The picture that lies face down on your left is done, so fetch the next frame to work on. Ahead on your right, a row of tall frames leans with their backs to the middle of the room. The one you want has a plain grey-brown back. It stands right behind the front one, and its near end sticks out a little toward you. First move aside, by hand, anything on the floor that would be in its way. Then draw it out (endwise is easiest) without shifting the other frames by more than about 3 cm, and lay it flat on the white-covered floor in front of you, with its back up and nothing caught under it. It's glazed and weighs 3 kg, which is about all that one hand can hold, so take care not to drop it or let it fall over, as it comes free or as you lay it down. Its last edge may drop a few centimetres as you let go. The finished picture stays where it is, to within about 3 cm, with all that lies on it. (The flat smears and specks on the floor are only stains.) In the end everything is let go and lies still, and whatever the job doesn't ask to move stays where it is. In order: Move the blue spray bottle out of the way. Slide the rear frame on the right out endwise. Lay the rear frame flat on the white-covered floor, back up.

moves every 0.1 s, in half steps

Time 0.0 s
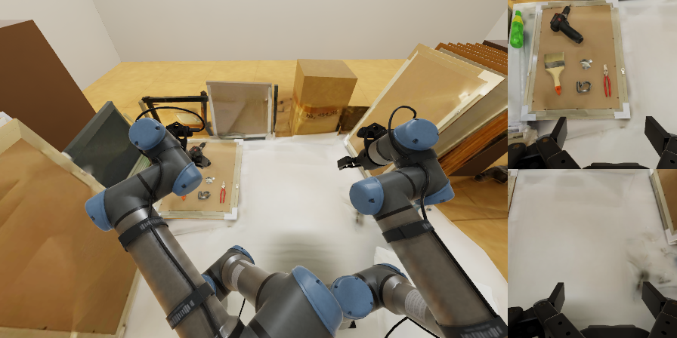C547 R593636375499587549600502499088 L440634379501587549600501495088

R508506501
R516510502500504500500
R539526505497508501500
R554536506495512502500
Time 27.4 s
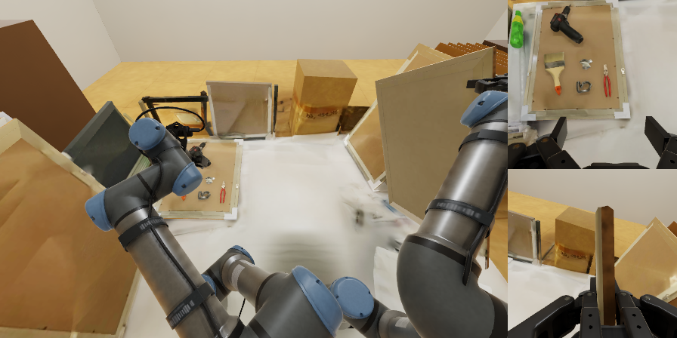C547 R653559387494541591597479516017 L440634379501587549600501495088

R410504598482486486490
R411508590484486487490
R414508587485486490490
R425508571487486490490
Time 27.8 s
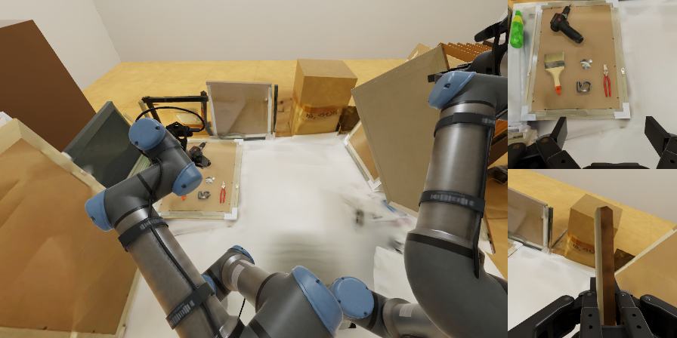C547 R640561402491551585594475525017 L440634379501587549600501495088

R432506564488488491490
R450502545491492494490
R460500536495494496490
R472498523497496497490
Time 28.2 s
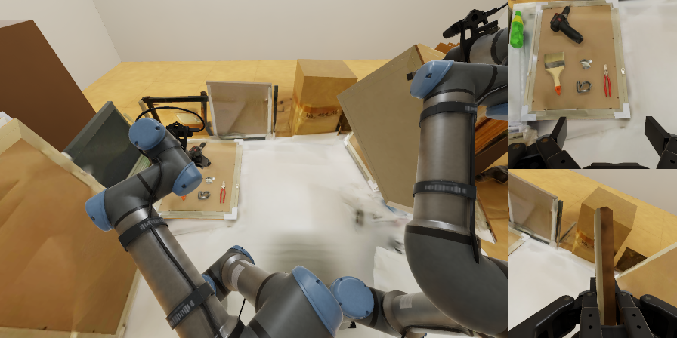C547 R630564412488558581591474532017 L440634379501587549600501495088

R475498520497496497490
R485494511
R492490503
R497490497
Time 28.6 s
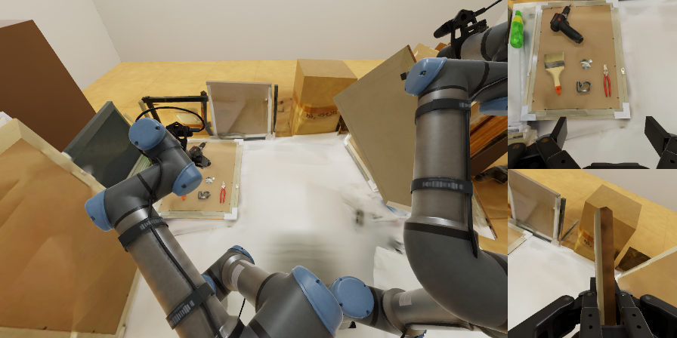C547 R627565414487560579590474534017 L440634379501587549600501495088

R497490497
R497490497
R497490497
R497490497
R496490499
R496490499
R498492499
R499492497
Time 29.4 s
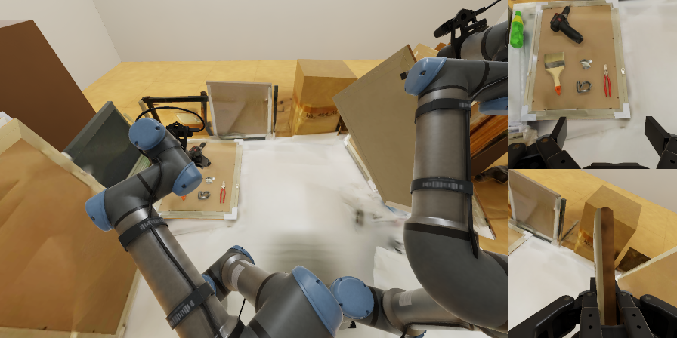C547 R627564414487560579590474534017 L440634379501587549600501495088

R499492497
R499492497
R499494497
R499494497
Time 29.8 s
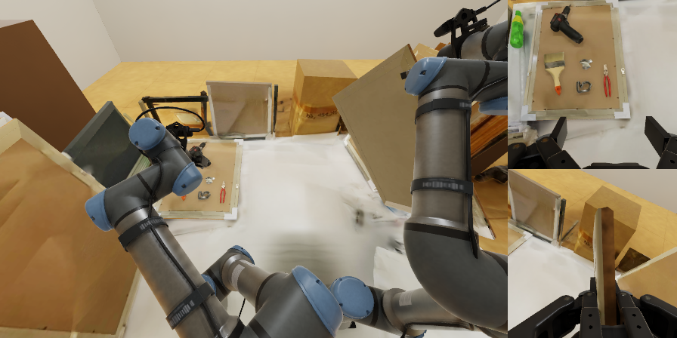C547 R627564414487559579590474534017 L440634379501587549600501495088

R501496498
hold
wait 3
R495498502
R490498505
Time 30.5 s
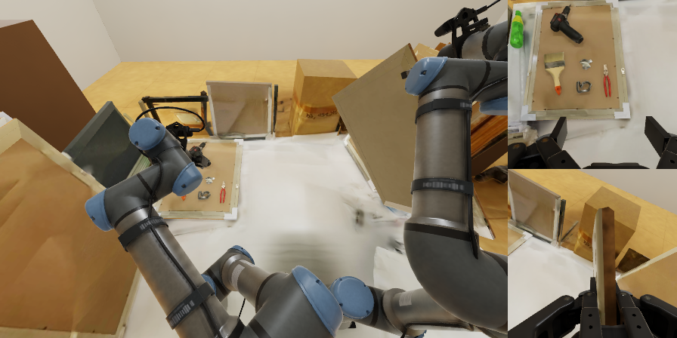C547 R627563414487559580590473534017 L440634379501587549600501495088

R487498506
R488500504
R487502506498498499490
R482502508
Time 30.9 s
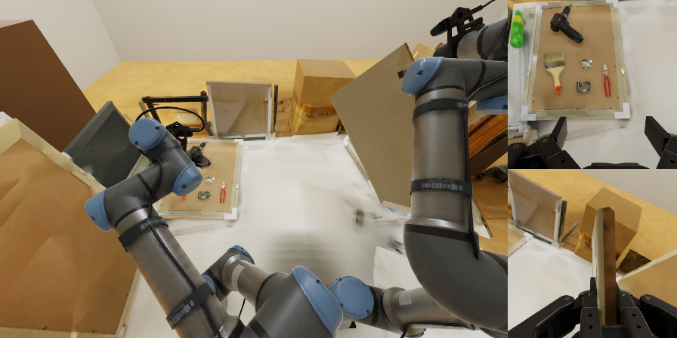C547 R624563415487559579590473535017 L440634379501587549600501495088

R476502512497496501490
R470504516
R467504519496498500490
R461504521494498498490
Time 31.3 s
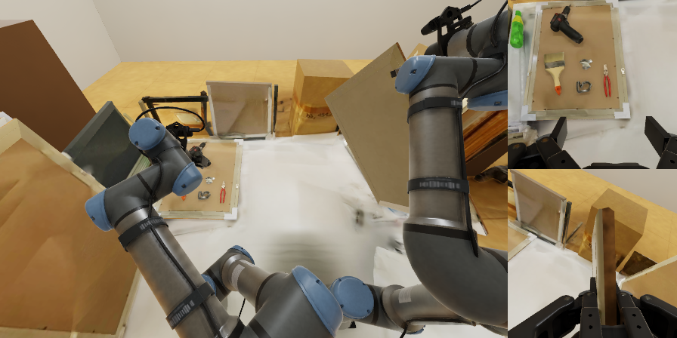C547 R619564418485560578589474537017 L440634379501587549600501495088

R461502521494496498490
R459504523
R461504523496496500490
R461504523
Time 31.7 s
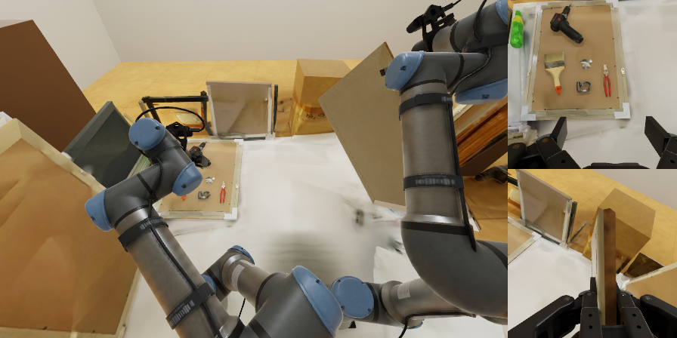C547 R612564422484562577588474539017 L440634379501587549600501495088

R461504523494498500490
R500500500500500500490
R500500500500500500490
R541496477
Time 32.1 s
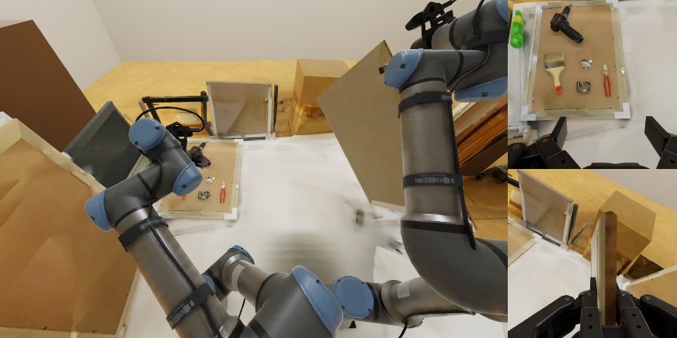C547 R612562422484561577588474539017 L440634379501587549600501495088

R516506493
R510508497
R504512501
R504512501
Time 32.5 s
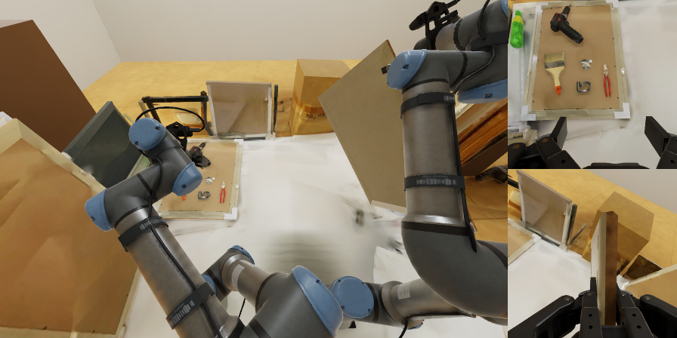C547 R613562421484561578588473539017 L440634379501587549600501495088

R504512501
R500512504
R497514507
R494516510494500498490
R493516512
R492518516494500498490
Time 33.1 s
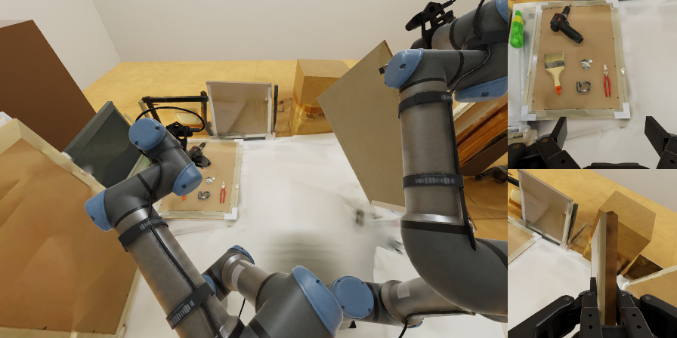C547 R611562422484562577588473540017 L440634379501587549600501495088

R488518519494500498490
R483522526493500497490
R481524527491498496490
R475526531491498496490
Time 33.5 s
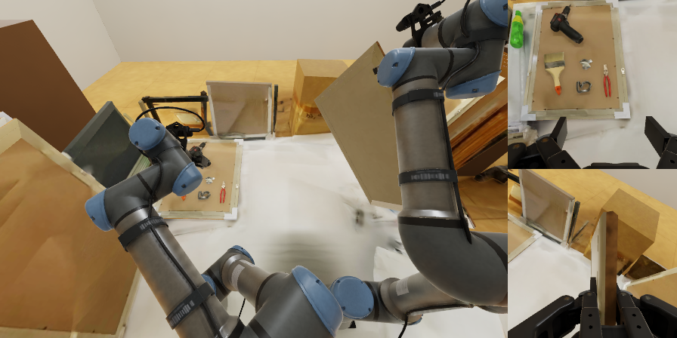C547 R608564426484564575587472541017 L440634379501587549600501495088

R472528534491498496490
R465532540489498496490
R462534543489498496490
R452538552487498495490
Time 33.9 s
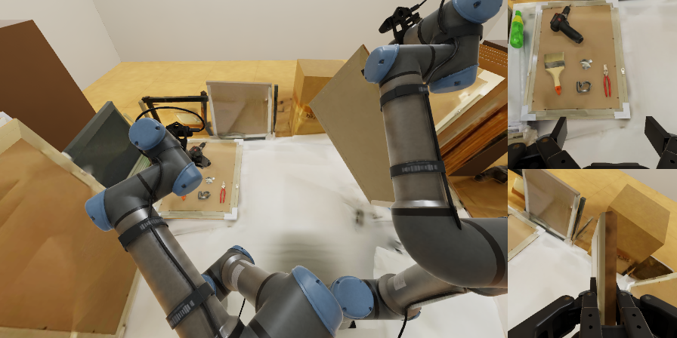C547 R601568432485568572585472544017 L440634379501587549600501495088

R446542556487498495490
R440544560485496494490
R437542557485494494490
R442532548489494496490
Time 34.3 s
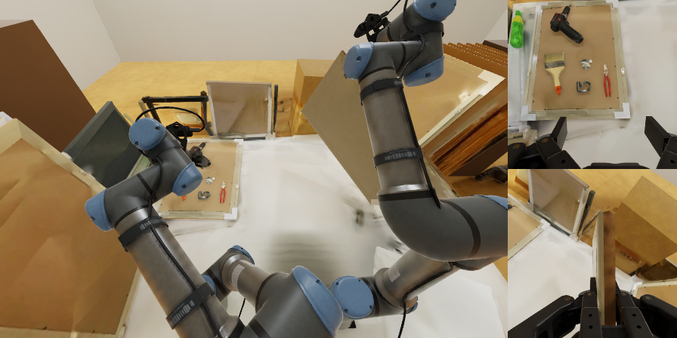C547 R591574442485574566583473549017 L440634379501587549600501495088

R445520536492496499490
R451506526496496500490
R453502522
R459502518
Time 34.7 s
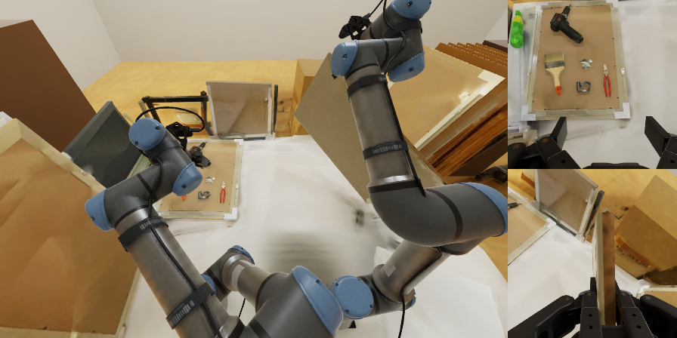C547 R582577447484576563582474552017 L440634379501587549600501495088

R459502516
R459498516500498500490
R459498516
R459498516
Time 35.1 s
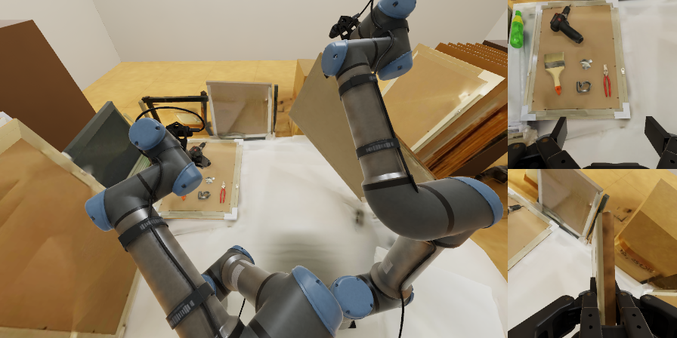C547 R576577450483576563581475552017 L440634379501587549600501495088

R460498514
R461498512500498500490
R461498512
R461498512
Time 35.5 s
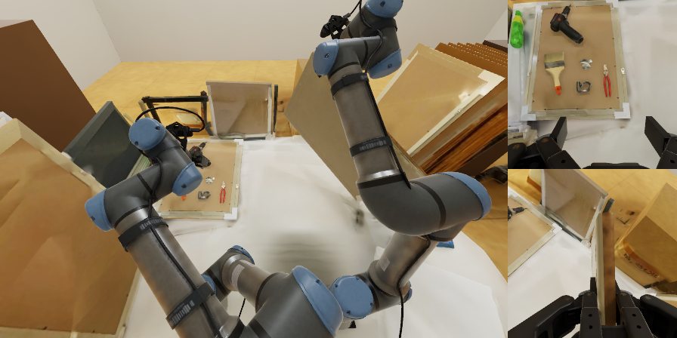C547 R568577452483576563581475553017 L440634379501587549600501495088

R461498512
R461498511499498502490
R460498510
R460496510
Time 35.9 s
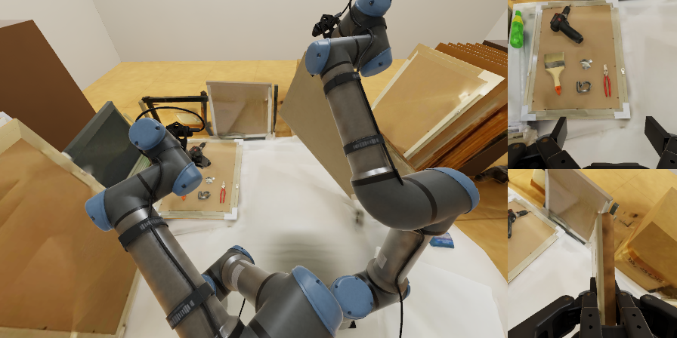C547 R562576454482576562581475554017 L440634379501587549600501495088

R458498509
R462498509
R460498508503498499490
R460498508
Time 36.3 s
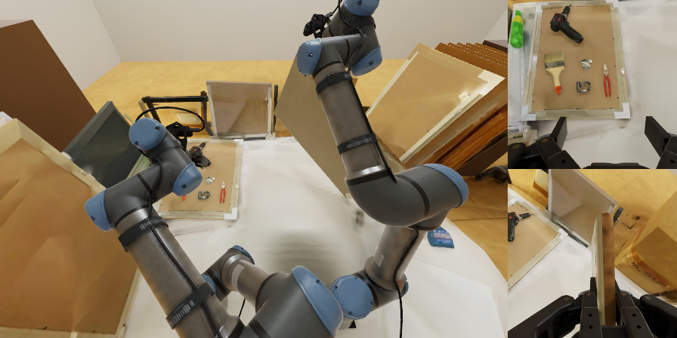C547 R556576455482576562580475554017 L440634379501587549600501495088

R458498507
R500500500
R500500500
R539500494
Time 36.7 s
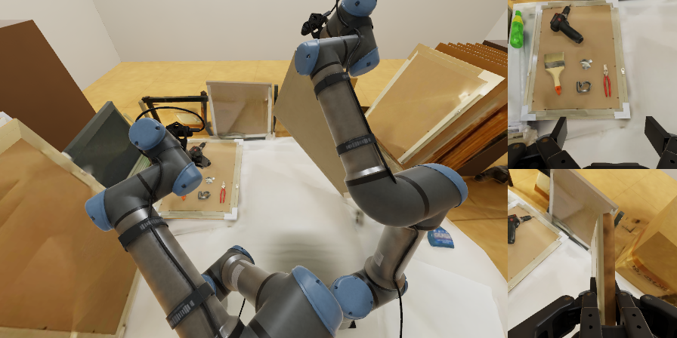C547 R554576456481575563580474554017 L440634379501587549600501495088

R529506496
R519504497
R512506498
R503506499
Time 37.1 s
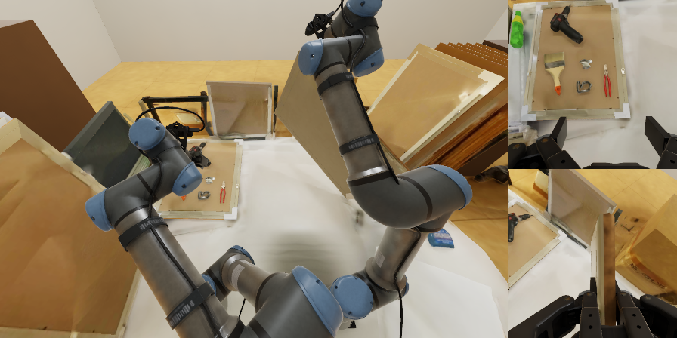C547 R557576455481575563580474554017 L440634379501587549600501495088

R503504499
R503506499
R503506499
R498504499
R495504502
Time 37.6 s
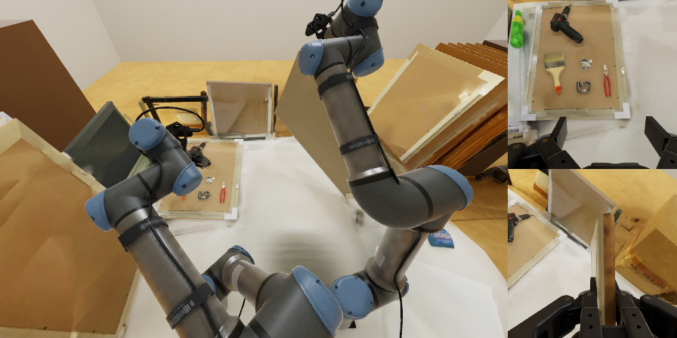C547 R557576455481575563580474554017 L440634379501587549600501495088

R490502503
R488500504
R484498502
R481494503501500503490
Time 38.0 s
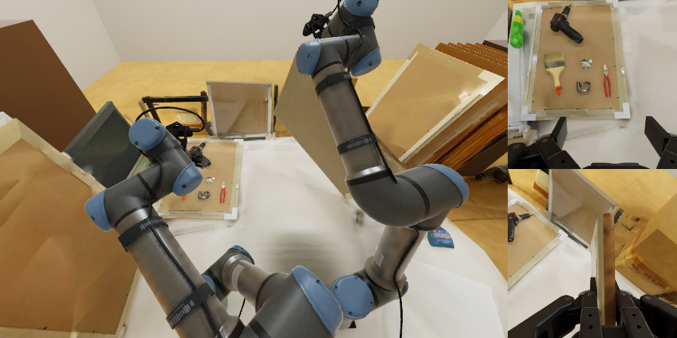C547 R555576456481576563580475554017 L440634379501587549600501495088

R480494503
R479494505
R477492504
R479494505
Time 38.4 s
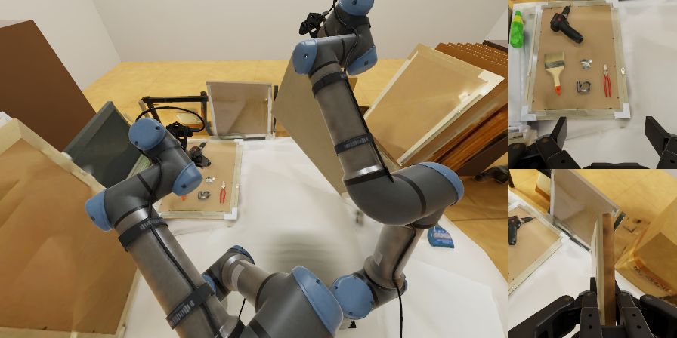C547 R551575456481575563580475554017 L440634379501587549600501495088

R480494503502498501490
R480496503
R480494503
R478492502
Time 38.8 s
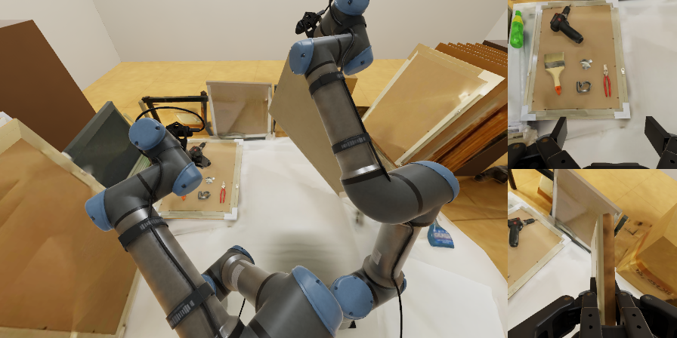C547 R548575457480575563580475555017 L440634379501587549600501495088

R479494505501500503490
R479496505
R479496505
R475494503
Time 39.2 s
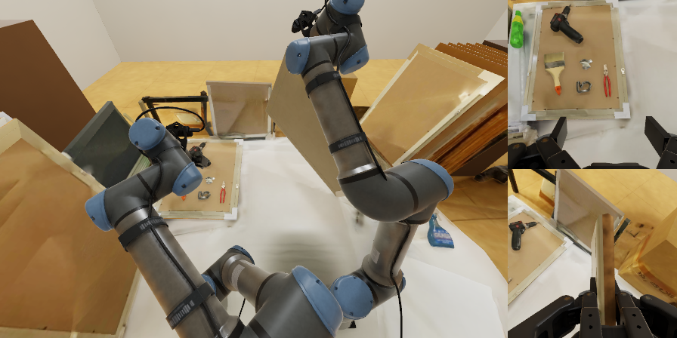C547 R544574457479574563580476555017 L440634379501587549600501495088

R478494502
R478494502502500501490
R478496502
R478496502
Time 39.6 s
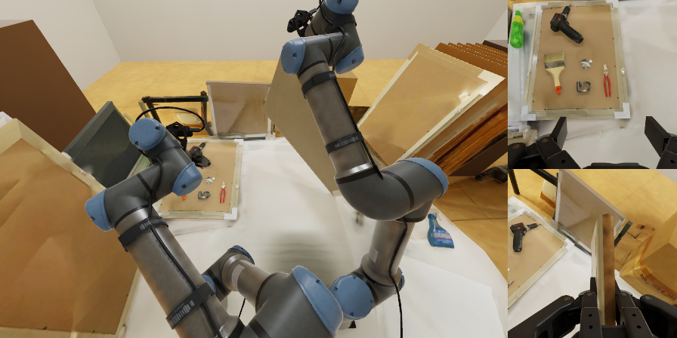C547 R540574458479574564580476555017 L440634379501587549600501495088

R477492499
R478494502502498501490
R476496501
R478496502
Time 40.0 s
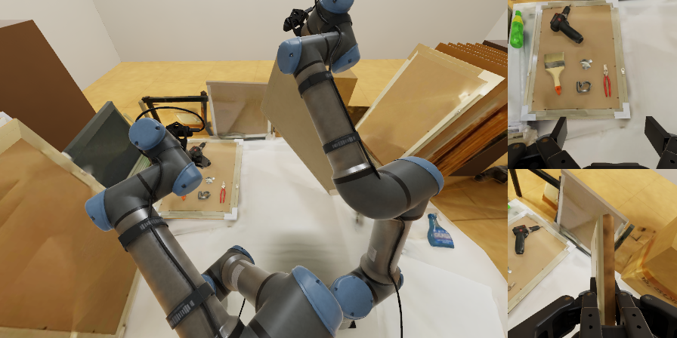C547 R537573458478574564580476555017 L440634379501587549600501495088

R474496501
R476496501502500501490
R474496501
R476496501
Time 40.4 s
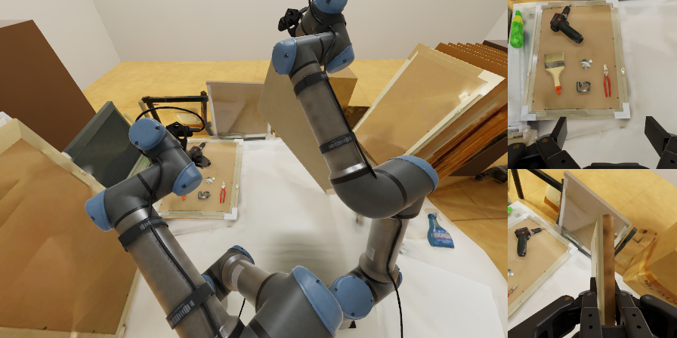C547 R533572458478573564580475555017 L440634379501587549600501495088

R474496501
R475496499502500501490
R473496498
R475496499
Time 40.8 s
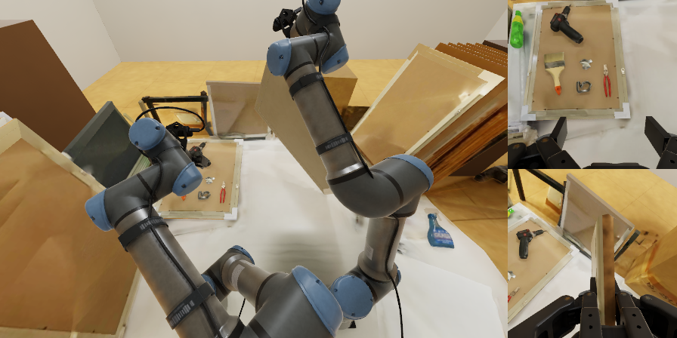C547 R528572458478573565580475555017 L440634379501587549600501495088

R473494498504500500490
R473498498
R472498500
R474494496
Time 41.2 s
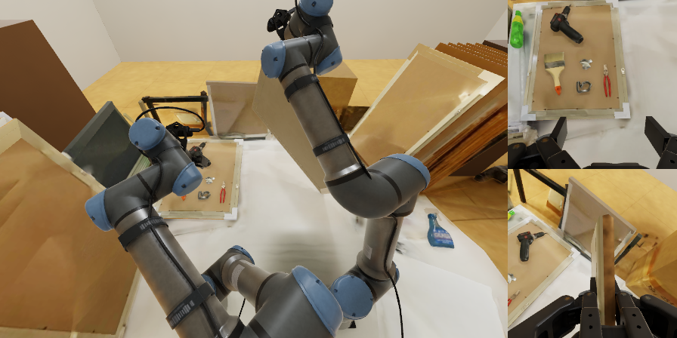C547 R524572458478572566580474555017 L440634379501587549600501495088

R471494497
R471498497
R471498497503500499490
R471498497
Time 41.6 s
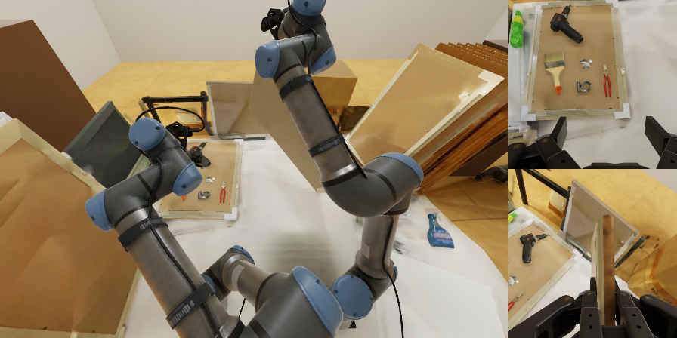C547 R518572457478571566579474555017 L440634379501587549600501495088

R469498496
R472494495
R470498495503500499490
R470500495
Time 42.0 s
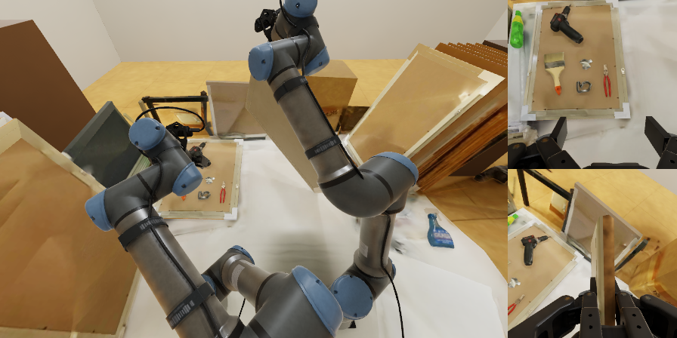C547 R513572457478571567579473555017 L440634379501587549600501495088

R467498496
R470494495504500501490
R468496494
R468500494
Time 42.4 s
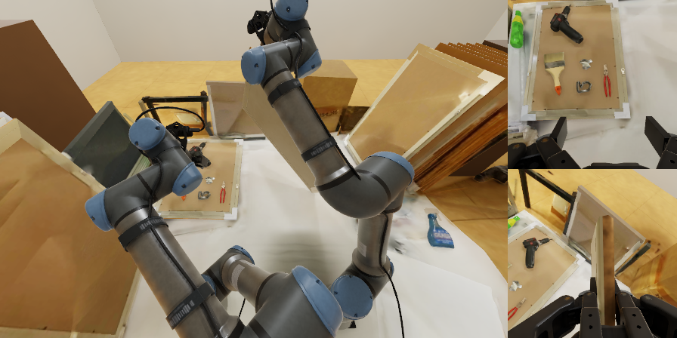C547 R508572456478570568579472554017 L440634379501587549600501495088

R469496492503500499490
R471498493
R469500492
R468500494503502499490
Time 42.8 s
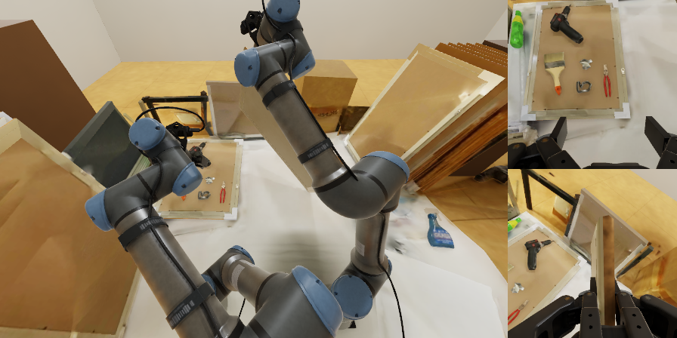C547 R503572454479569569579471554017 L440634379501587549600501495088

R466500493
R469498492
R469500492503500499490
R469498492
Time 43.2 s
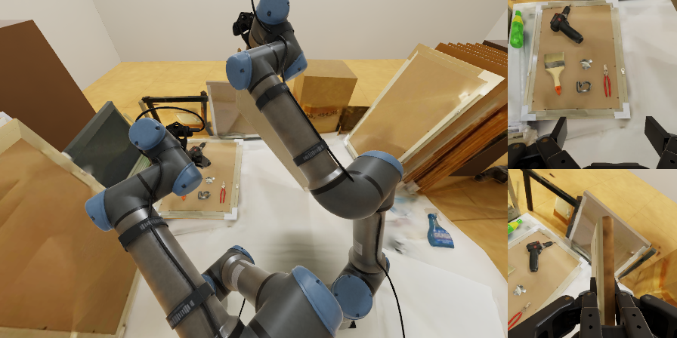C547 R497572453479569570579470553017 L440634379501587549600501495088

R469498492
R469496490504500500490
R469500490
R469498490
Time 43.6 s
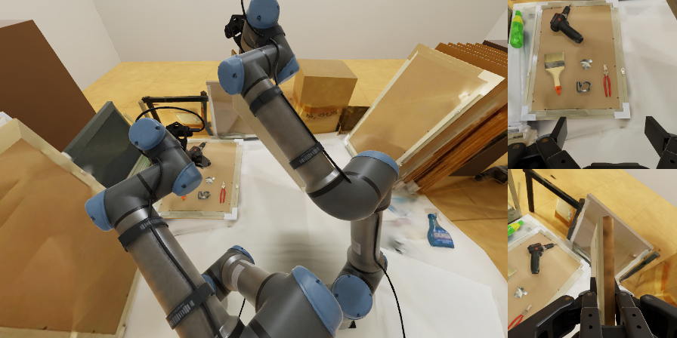C547 R492572452480567571579468553017 L440634379501587549600501495088

R472494489
R500500500
R500500500
R514500501
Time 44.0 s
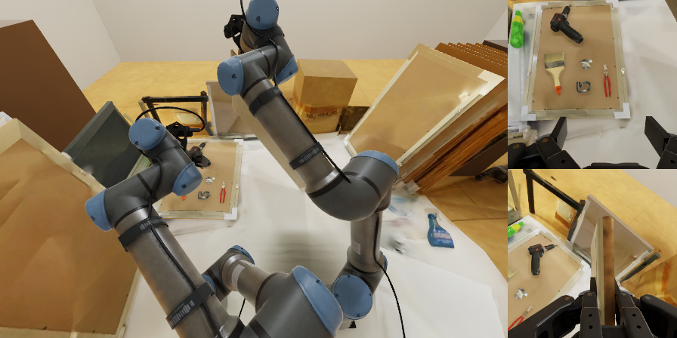C547 R491572452479567571579468553017 L440634379501587549600501495088

R516500504
R512500503
R504504501
R502504501
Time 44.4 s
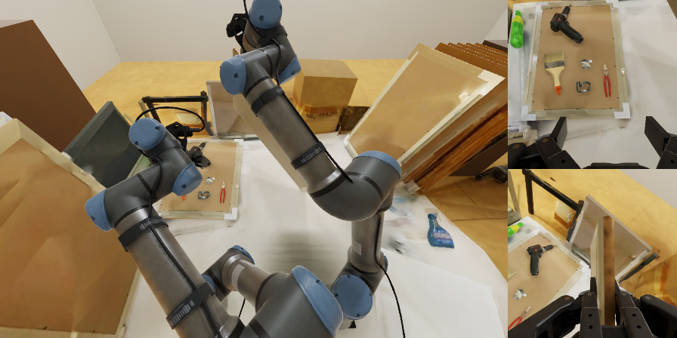C547 R493572452479567571579468553017 L440634379501587549600501495088

R501504503
R501504503
R497504501
R493504497
R487502495
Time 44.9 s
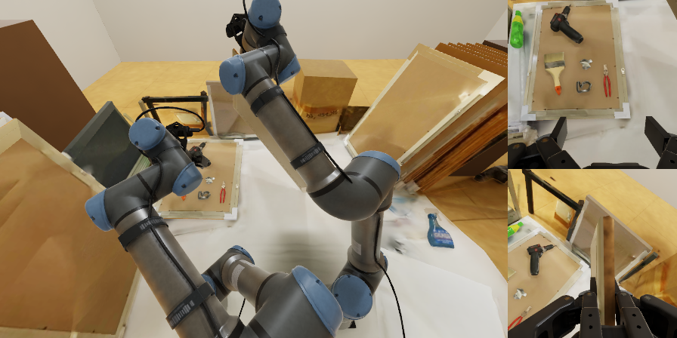C547 R492572452479567571579468553017 L440634379501587549600501495088

R483502493
R479498494502500501490
R476496490
R474494490504500501490
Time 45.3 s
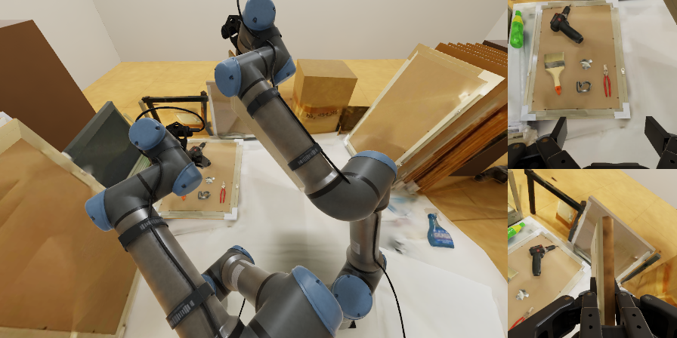C547 R489572451479567571579468553017 L440634379501587549600501495088

R475492488
R474492490504502500490
R475490488
R474494490504502500490
